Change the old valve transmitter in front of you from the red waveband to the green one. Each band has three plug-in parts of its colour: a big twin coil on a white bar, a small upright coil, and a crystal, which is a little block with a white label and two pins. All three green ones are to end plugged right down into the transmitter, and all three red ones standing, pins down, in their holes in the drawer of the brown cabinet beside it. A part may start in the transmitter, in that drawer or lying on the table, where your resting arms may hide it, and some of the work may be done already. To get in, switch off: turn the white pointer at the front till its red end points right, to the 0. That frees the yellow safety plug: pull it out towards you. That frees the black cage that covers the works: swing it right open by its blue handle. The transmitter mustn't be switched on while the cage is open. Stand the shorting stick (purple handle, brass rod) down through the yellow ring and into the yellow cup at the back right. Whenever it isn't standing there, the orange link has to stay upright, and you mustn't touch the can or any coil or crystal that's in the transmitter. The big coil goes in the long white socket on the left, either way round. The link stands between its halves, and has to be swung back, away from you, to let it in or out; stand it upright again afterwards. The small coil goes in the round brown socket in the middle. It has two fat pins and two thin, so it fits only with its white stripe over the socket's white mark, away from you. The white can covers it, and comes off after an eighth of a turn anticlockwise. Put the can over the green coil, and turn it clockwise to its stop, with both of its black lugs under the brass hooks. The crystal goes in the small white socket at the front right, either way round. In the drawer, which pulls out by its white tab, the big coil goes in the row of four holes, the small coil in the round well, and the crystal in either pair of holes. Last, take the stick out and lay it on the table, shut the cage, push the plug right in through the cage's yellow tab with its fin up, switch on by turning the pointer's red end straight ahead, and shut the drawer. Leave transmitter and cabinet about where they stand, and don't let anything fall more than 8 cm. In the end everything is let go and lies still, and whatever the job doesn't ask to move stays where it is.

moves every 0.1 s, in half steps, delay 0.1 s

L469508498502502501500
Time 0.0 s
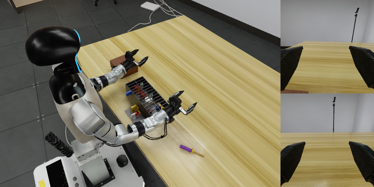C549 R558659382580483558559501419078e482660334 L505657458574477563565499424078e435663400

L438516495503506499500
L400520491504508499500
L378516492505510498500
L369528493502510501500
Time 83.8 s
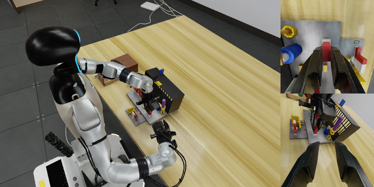C549 R523668354495532595590460519027e482648297 L513688380514597479416500445011e469636403

hold
hold
hold
hold
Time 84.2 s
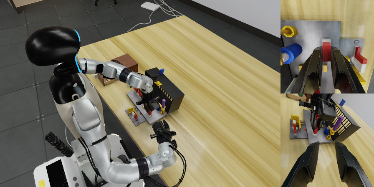C549 R523668354495532595590460519027e482648297 L513688380514597479416500446011e469636403

L498488499
L497476501501500503491
L497462501
L497456501
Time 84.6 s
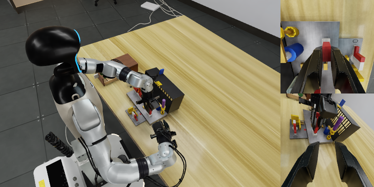C549 R523668354495532595590460519027e482648297 L513685380513597479416500446011e468635405

L474460514488504504491
L450464527476510509491
L423474556471512509491
L409480566468514506491
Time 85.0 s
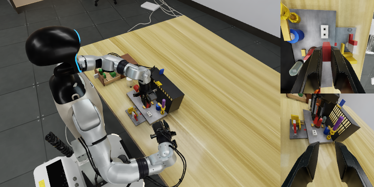C549 R523668354495532595590460519027e482648297 L506680388508595472416492447011e462632414

L408486582475510498491
L414484584481508493491
L419482588489506488491
L419480593494506487491
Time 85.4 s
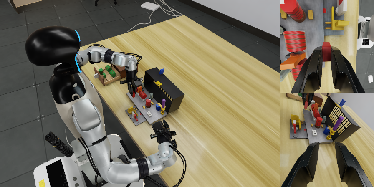C549 R523668354495532595590460519027e482648297 L488679407507592462415486449011e443631428

L420478595501502485491
L420474595505502485491
L419474595509500486491
L417474594513498488491
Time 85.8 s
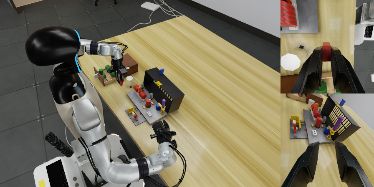C549 R523668354495532595590460519027e482648297 L471677425511593466415492448011e424625431

L418486590516496491491
L417498586519494494491
L436512562514494496491
L450518546511494498491
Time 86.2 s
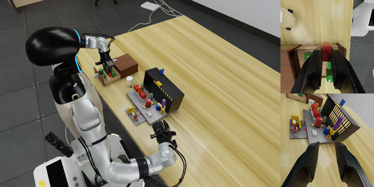C549 R523668354495532595590460519027e482648297 L455677439513596477416498445011e413618430

L477524524505496498491
L488524515
L497516509
L493508508
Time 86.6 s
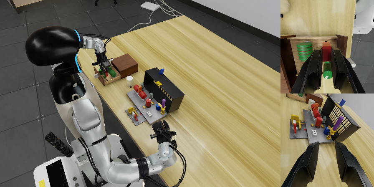C549 R523668354495532595590460519027e482648297 L453681441514596477417499445011e411617429

L495502509
L495502507
L495500507
L495500507
L495500507
L495500507
L495500507
L495500507
L496500505
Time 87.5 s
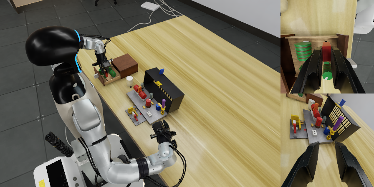C549 R523668354495532595590460519027e482648297 L452681441514597478417499444011e411617429

hold
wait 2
L499502502
L497508501
L498516499
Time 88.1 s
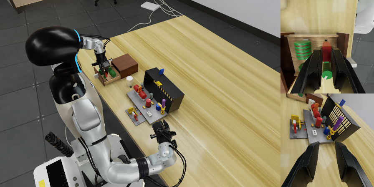C549 R523668354495532595590460519027e482648297 L452682442514597479417500444011e411618429

L499522497
L500518500
L498516499
L498516499
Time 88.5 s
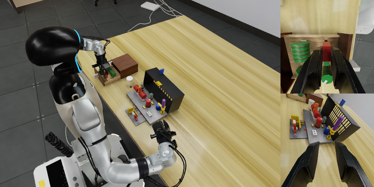C549 R523668354495532595590460519027e482648297 L452684442515597479417500444011e412619429

L498518499
L500516500
L500514500
L498514499
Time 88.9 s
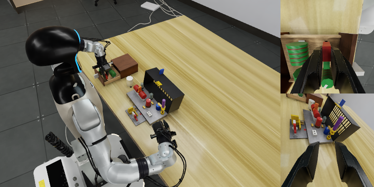C549 R523668354495532595590460519027e482648297 L452687442515597479417500444011e412621429

L498514499
L498510499
L501506498
L501504498
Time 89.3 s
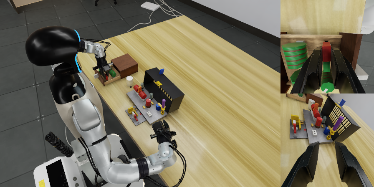C549 R523668354495532595590460519027e482648297 L452688442515597479417500444011e412621430

L499504497
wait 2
L501506498
L501510498
L501508498502500501515
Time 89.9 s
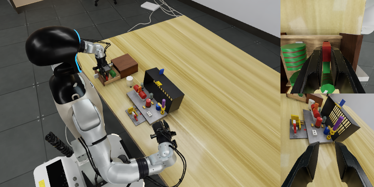C549 R523668354495532595590460519027e482648297 L452689442515597478417500444011e412622430

L500504500502500501515
L498502499502500501512
hold
hold
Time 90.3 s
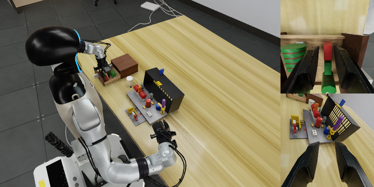C549 R523668354495532595590460519027e482648297 L452689442516597480418501443024e412622430

hold
hold
L495488502
L494474506
L492446510
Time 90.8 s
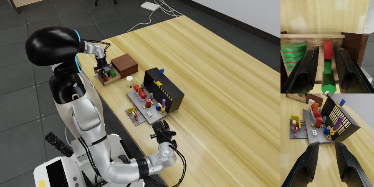C549 R523668354495532595590460519027e482648297 L451688443514597481417501444024e412620429

L496424511
L501422511
L504436506496502494500
L502476513495502496505
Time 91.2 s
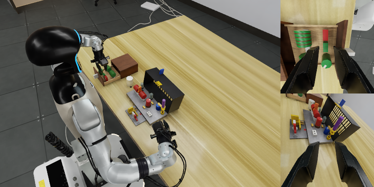C549 R523668354495532595590460519027e482648297 L449677445512597481417500444024e411615429

L496506524497502497505
L490522530
L483524530501498498500
L487514519
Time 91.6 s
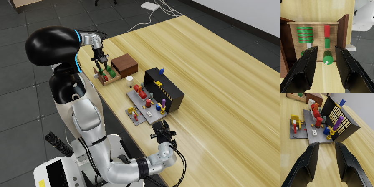C549 R523668354495532595590460519027e482648297 L447679449514597479417500444028e411616429

L495506509
hold
hold
hold
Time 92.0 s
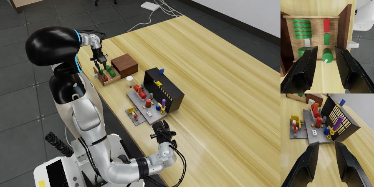C549 R523668354495532595590460519027e482648297 L446680450514597479417500444028e411618429

L501516496501500498495
L503530492501500498495
L503536491
L503526492
L502522494
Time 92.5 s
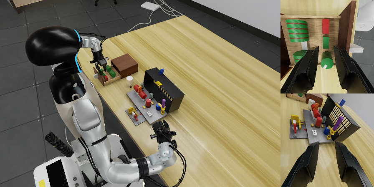C549 R523668354495532595590460518027e482648297 L447684448515597479417500444024e412620429

L502520494
L504520495
L503518497
L501518496
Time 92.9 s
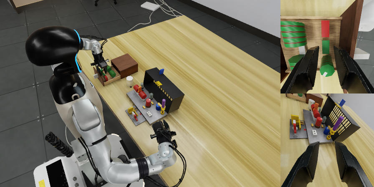C549 R523668354495532595590460518027e482648297 L447687448515597479417501444024e412621429

L501518496
L499516496
L497512497499500502477
L496506499499500502477
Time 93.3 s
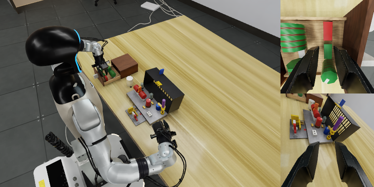C549 R523668354495532595590460518027e482648297 L448690447515597479417501444012e413623430

L500502500499500502489
L500502500499500502491
L500502500500500500491
L500502500500500500491
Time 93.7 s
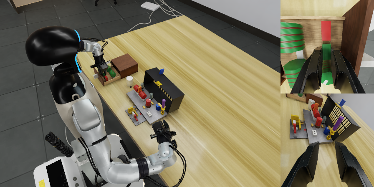C549 R523668354495532595590460518027e482648297 L448690447515597479417500444011e413623430

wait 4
L500486500
L499472504
L499458502
L501450503
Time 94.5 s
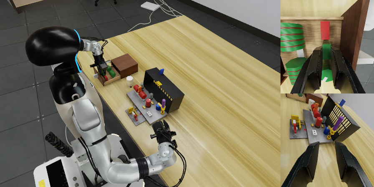C549 R523668354495532595590460518027e482648297 L446687448513597479417499445011e412621429

L524434504504500495491
L545420505503500491491
L581420492503500484491
L608430476498500480491
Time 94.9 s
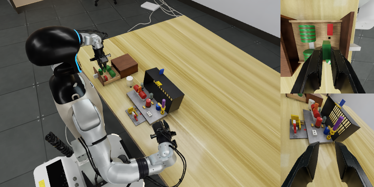C549 R523668354495532595590460518027e482648297 L452675449516597483417504445011e413617430

L629452452495502479491
L634470438490504480491
L631480433493504483491
L631482433497502484491
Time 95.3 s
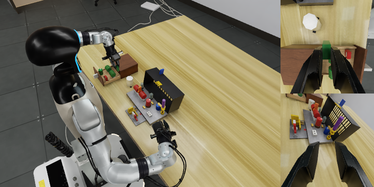C549 R523668354495532595590460518027e482648297 L476669439528593477416512447011e422620431

L626484429500500487491
L623486426501500490491
L619484419505498493491
L612484414506496496491
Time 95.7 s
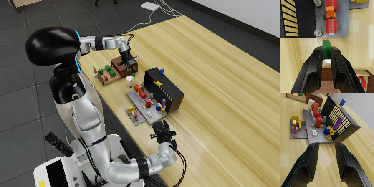C549 R523668354495532595590460518027e482648297 L498667424533591474416516449011e438625430

L588488399503496503491
L570492384499498510491
L546498372497500516491
L535502368498500518491
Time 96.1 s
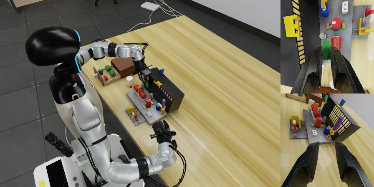C549 R523668354495532595590460518027e482648297 L511667403528592473415511449011e456627422

L517526377501496522491
L509546389505494521491
L498554425509492518491
L497548454512492513491
